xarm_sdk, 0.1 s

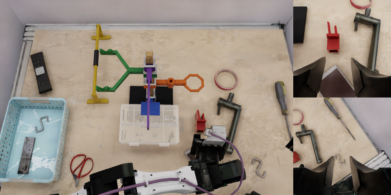R 178 -409 258, 62 -41 -67, -55 -84 0, 34. L 237 -185 77, 92 -10 -37, -9 -99 3, 52. Camera -7 1 983, 40 2 -92, 0 -100 -2
right.set_servo_cartesian([178.2, -408.8, 258.3, -179.8, -48.1, -33.3])
right.set_gripper_position(327)
left.set_servo_cartesian([236.8, -184.9, 77.3, 174.8, -68.3, -0.6])
left.set_gripper_position(503)

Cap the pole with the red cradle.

right.set_servo_cartesian([178.2, -408.7, 258.3, -179.8, -48.1, -33.3])
right.set_gripper_position(328)
left.set_servo_cartesian([237.0, -175.1, 74.9, 182.0, -69.5, -6.0])
left.set_gripper_position(500)
